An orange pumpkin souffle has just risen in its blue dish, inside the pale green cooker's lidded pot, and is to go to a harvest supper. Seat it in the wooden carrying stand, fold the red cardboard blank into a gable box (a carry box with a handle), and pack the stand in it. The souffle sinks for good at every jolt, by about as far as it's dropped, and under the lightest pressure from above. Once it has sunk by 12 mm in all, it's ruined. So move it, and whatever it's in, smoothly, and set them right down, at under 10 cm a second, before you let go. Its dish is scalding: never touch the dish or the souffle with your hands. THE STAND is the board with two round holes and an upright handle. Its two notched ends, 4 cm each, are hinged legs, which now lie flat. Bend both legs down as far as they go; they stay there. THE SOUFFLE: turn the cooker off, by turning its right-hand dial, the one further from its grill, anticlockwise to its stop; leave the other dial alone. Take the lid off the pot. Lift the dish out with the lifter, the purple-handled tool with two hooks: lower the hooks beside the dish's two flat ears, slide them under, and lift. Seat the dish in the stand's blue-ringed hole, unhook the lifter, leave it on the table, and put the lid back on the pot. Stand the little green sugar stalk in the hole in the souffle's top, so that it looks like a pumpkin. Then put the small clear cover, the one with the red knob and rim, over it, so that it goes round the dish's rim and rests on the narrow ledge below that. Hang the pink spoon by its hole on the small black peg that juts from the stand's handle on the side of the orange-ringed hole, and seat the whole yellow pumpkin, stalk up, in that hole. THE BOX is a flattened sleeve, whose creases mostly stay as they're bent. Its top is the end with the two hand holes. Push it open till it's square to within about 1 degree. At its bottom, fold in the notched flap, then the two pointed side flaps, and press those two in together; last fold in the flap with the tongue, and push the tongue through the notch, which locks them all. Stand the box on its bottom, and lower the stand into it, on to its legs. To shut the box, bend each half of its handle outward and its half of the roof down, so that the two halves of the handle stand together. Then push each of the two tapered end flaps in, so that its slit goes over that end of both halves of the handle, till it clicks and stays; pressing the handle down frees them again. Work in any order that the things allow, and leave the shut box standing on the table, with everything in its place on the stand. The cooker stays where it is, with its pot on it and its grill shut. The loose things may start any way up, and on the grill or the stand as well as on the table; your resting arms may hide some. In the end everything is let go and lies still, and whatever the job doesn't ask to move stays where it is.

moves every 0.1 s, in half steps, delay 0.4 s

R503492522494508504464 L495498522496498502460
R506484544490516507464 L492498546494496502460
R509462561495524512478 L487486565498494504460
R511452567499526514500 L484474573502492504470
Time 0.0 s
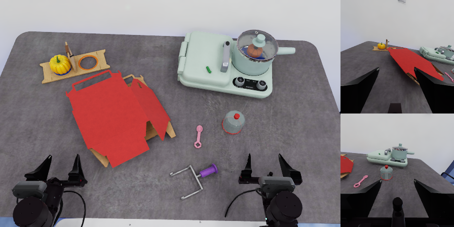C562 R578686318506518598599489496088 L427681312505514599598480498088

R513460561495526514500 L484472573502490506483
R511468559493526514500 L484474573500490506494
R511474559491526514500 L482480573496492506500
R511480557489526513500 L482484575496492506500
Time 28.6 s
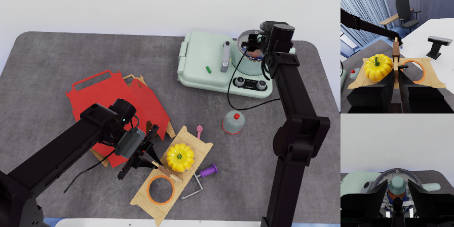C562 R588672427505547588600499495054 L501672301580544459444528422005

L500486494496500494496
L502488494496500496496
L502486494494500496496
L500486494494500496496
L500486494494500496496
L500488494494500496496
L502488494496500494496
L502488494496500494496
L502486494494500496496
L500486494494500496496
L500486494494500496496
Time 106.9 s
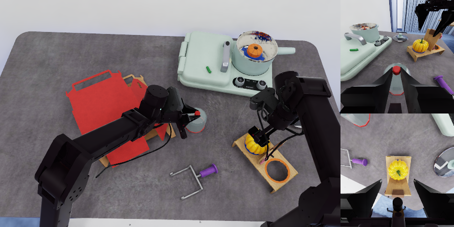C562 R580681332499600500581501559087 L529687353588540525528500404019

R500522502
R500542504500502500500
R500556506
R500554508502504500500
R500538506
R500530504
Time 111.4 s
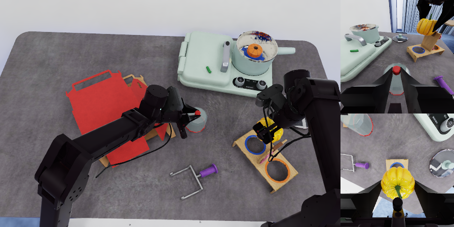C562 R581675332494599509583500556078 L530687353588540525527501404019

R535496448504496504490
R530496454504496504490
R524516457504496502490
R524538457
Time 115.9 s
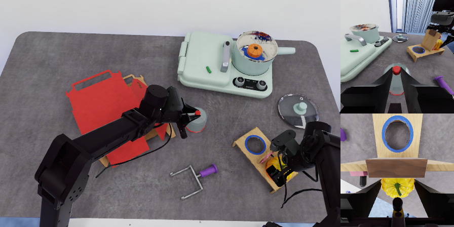C562 R595701310494600507583501556086 L530687353588540525527501404019

hold
R500482498
R502462498
R502444494
R501436490
R497428478498502500500
R494420470
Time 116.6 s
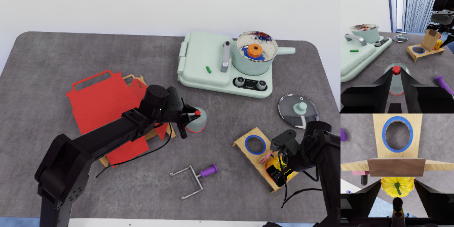C562 R595699311494600507583501556087 L530687353588540525527501404019

R479444477494516502500
R465470486492532504500
R456486496492540504500
R458488500492544502500
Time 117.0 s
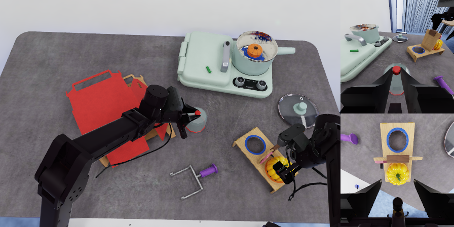C562 R595687309495600508583500556087 L530687353588540525527501404019

R460490502492546502500
R460492502492546502500
R460494502492546502500
R460494502492544502500
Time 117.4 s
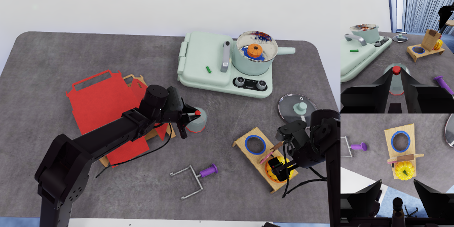C562 R589681307494600504592504540087 L530687353588540525527501404019

R460496504492544502500
R460498504492544502500
R460500504492546502500
R460500504494546502500
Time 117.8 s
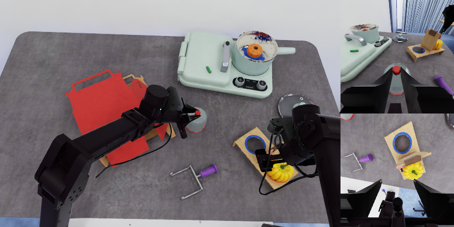C562 R580680308493600500599506514087 L530687353588540525527501404019

R458502504494546502500
R458504506494544502500
R458508508494544502500
R459508510494544502500
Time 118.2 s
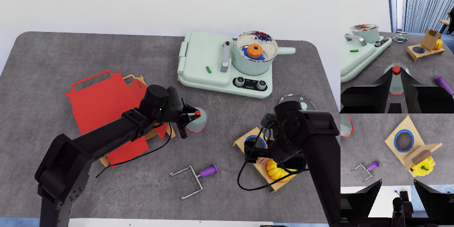C562 R572681308492600497599507487087 L530687353588540525527501404019

R460510508494544502500
R460512508494544502500
R458516508494546502500
R460518506492546502500
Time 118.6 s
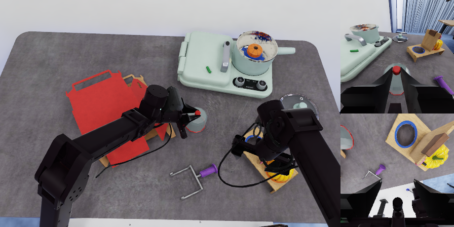C562 R564682309490599494592507461087 L530687353588540525527501404019

R460520506492544502500
R462520506492542502500
R476514505494528500500
R482512505496524500500
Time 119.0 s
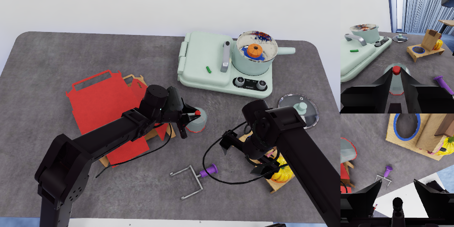C562 R555685310486599493578506438087 L530687353588540525527501404019

R480512503496524498500
R480512503496524498500
R486510501496520500500
R490510501498516500500
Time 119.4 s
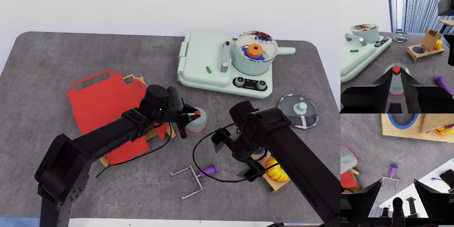C562 R548688311483598491563504422087 L530687353588540525527501404019

R490510501498514498500
R490508503498514498500
R490508501496514498500
R492508502496512498500
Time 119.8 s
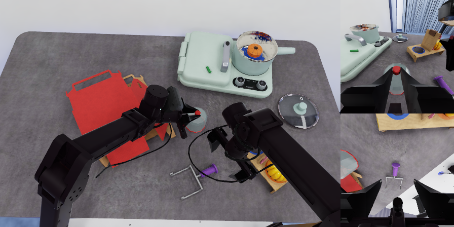C562 R544690311481598492552503415087 L530687353588540525527501404019

R498506500498508498500
hold
hold
hold
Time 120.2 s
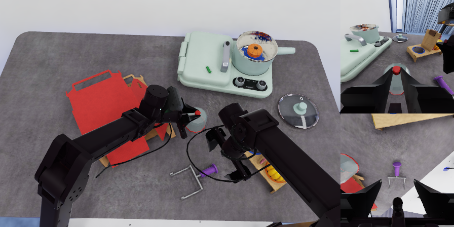C562 R542691311480598492545501411087 L530687353588540525527501404019

hold
hold
hold
R500522500500500498460
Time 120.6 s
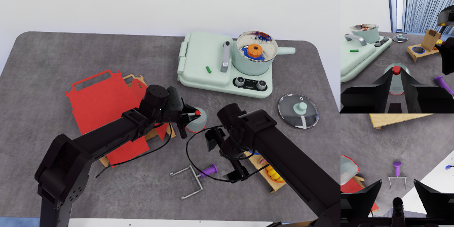C562 R541692311480598492543501410087 L530687353588540525527501404019

R494542500500500498460
R490556501500500500469
R488558503502500500488
R490550503
R492530504
R494526504
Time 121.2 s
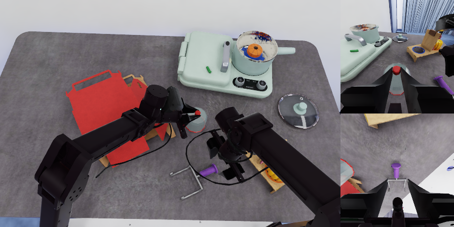C562 R541697310481598491543500410049 L530687353588540525527501404019

R496526502
R496526502
R496520502
R498516502
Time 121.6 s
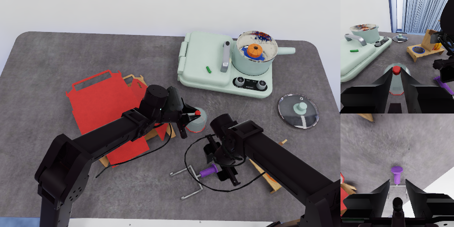C562 R540705311481598492543501410042 L530687353588540525527501404019

R498514500
R498516500
R498518500
R498516500
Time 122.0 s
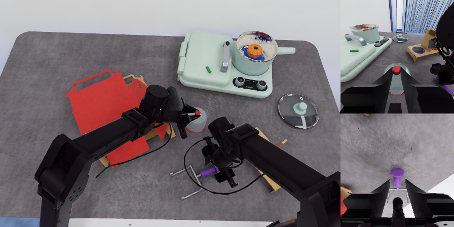C562 R539709311481598492543501410042 L530687353588540525527501404019

R498510500
R500506500
hold
hold
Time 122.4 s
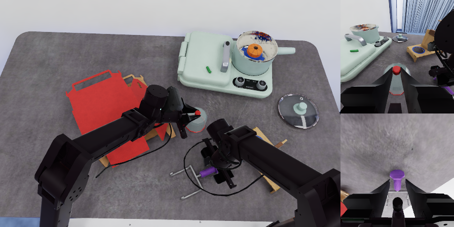C562 R538712310481598492543501410042 L530687353588540525527501404019

hold
hold
hold
hold
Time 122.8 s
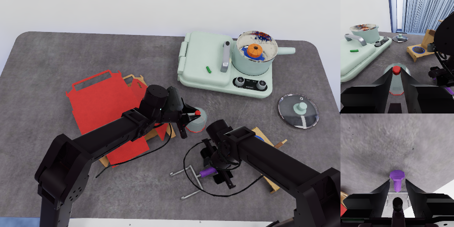C562 R538712310481598492543501410042 L530687353588540525527501404019

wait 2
R500500500500500500460
R500500500500500500460
R500500500500500500474
R500500500500500500481
R500500500500500500481
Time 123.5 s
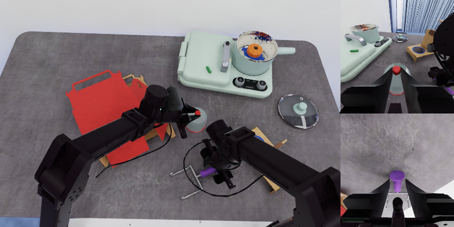C562 R538713310481598492543501410042 L530687353588540525527501404019

R500500500500500500481
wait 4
R500478500
R500456500
R500420500
R502400498502500500490
R524400509509496490490
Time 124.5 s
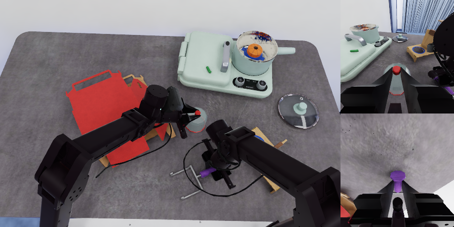C562 R538713310481598492543500410020 L530687353588540525527501404019

R543408522515494479490
R552418535522490471490
R556422539524490469490
R554426543524490467490
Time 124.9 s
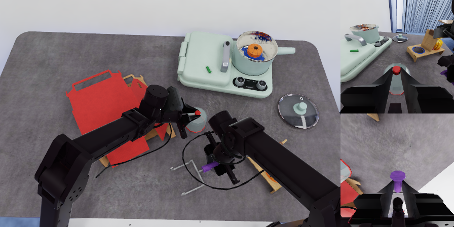C562 R538698312482598494543503410020 L530687353588540525527501404019

R552426545526490467490
R548428549526488467490
R543432552524488467490
R539436558524490467490
